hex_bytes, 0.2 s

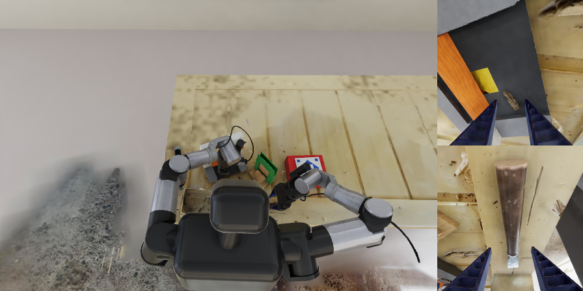R 241 1200 386, -34 94 -1, 5 0 -100, 54. L -9 1232 582, -9 99 12, 7 12 -99, 37. Camera 1269, -1 86 51, 100 2 0

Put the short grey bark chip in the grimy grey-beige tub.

8008008008008008007727FF80680C7FB8047FBFFF
